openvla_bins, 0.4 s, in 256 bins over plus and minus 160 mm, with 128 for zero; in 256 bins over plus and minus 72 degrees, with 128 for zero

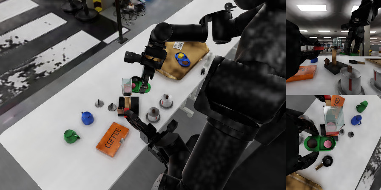R -7 -41 1078, -25 60 76, 11 -77 63, 72. L -69 91 930, -69 -58 43, -1 61 80, 16. Camera 918, 0 -62 -79

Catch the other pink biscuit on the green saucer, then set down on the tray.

122 137 117 129 125 123 83 128 128 128 128 128 128 37
